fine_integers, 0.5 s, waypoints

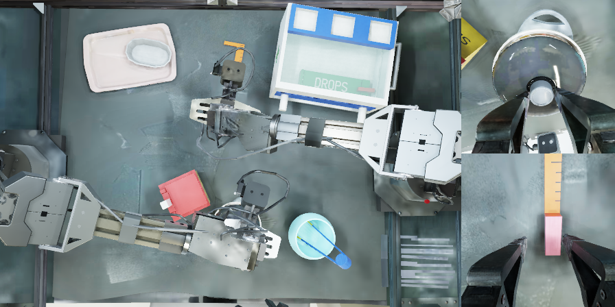R 145 -9 27, 26 -1 -97, -17 -99 -3, 39. L -133 -35 84, 0 2 -100, -26 -97 -2, 24. Camera 1 -1 861, 6 -3 -100, 0 -100 3
14477,-937,2692,-30937,2640,-4033,3878,-13345,-3495,8362,-30911,4034,78,2373

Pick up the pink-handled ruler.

14674,-1796,1435,-31320,2697,-4099,4010,-12953,-3511,9004,-30939,3993,97,801
